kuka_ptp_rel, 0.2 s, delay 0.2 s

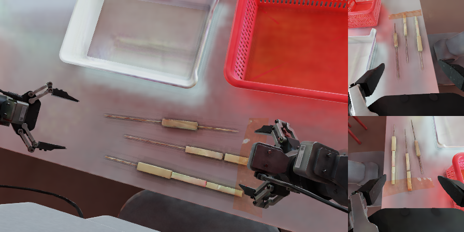R joints -95 18 38 133 20 -26 -55, 224 -131 178, 4 59 -80, 100 -5 1, 100. L joints 118 -26 -62 -115 -22 -6 70, 209 249 156, 2 -71 -71, -100 -3 -1, 100. Camera 184 -164 845, 13 27 -95, 24 -94 -24

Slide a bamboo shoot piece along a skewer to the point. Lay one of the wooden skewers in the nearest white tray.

R: PTP_REL {A1 0.02, A2 -0.50, A3 -0.20, A4 -0.11, A5 0.68, A6 0.16, A7 0.71}
L: PTP_REL {A1 0.63, A2 0.48, A3 -0.26, A4 -0.01, A5 -0.24, A6 -0.14, A7 -0.41}
